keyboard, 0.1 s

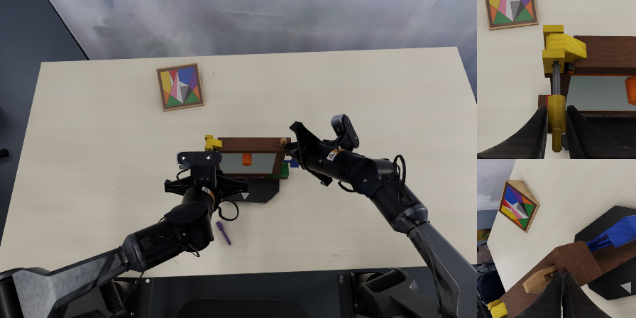R 111 679 298, -50 68 53, 49 73 -47, 0. L -72 684 247, -1 70 71, 100 2 0, 12. Camera 907, -1 93 37, 100 1 0

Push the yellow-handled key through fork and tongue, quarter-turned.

L> w3 x12
